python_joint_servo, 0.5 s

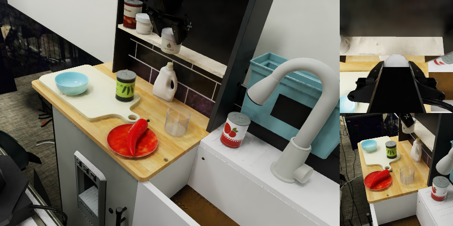R joints -2 -1 11 2 46 -3, 377 -8 183, 52 0 -85, 0 -100 0, 44. Camera -10 -318 331, 68 48 -56, 66 -74 16
arm.servo_j([-0.033, -0.015, 0.190, 0.036, 0.803, -0.050])
arm.gripper.move(0.044)

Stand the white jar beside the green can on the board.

arm.servo_j([-0.033, -0.027, 0.196, 0.036, 0.800, -0.050])
arm.gripper.move(0.032)
